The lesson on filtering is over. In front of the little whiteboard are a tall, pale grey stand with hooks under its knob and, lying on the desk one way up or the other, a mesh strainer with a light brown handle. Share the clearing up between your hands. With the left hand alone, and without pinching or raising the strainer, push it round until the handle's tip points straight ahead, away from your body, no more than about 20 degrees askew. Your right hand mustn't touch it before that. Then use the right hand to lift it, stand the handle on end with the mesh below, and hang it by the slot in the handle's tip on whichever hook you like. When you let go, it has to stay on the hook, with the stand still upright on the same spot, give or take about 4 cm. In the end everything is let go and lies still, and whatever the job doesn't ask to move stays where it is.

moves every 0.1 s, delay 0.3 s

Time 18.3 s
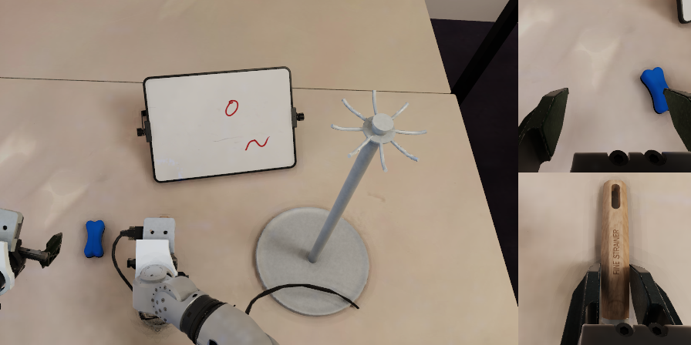C559 R481727339499578562600499503023e514674285 L431706343517555582598498481081e427680259

Re487494493
Re487494493
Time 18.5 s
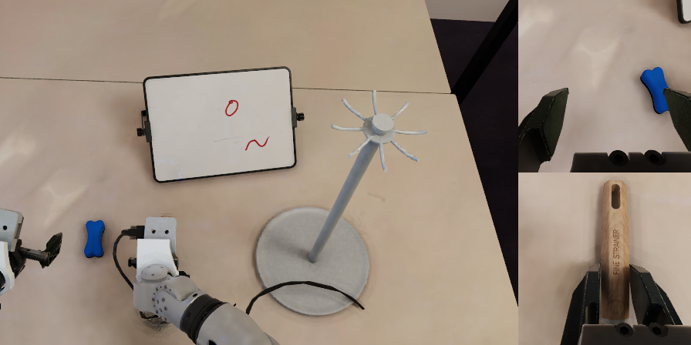C559 R481728340499578562600499502023e514674285 L431706343517555582598498481081e427680259

Re487495493
R501483500503500500490
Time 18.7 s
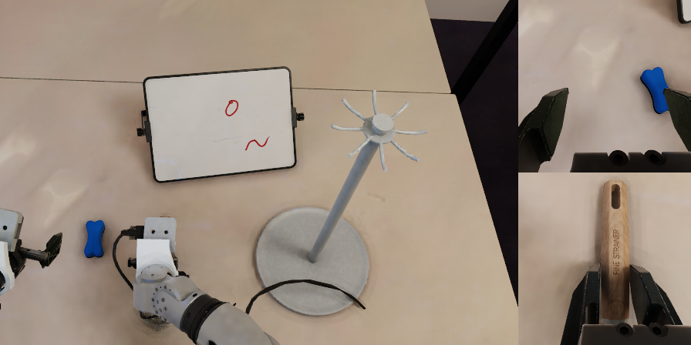C559 R481727340499578562600499502023e514674285 L431706343517555582598498481081e427680259

R503466499506500500490
R506459491512497502490
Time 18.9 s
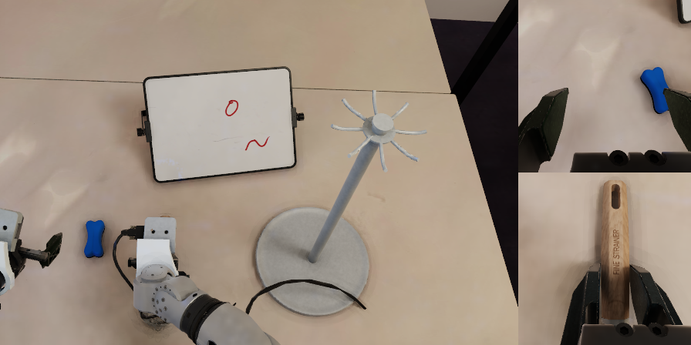C559 R481727340499578562600499502023e514674286 L431706343517555582598498481081e427680259

R508460482516494503490
R516461480521494503490e549522501
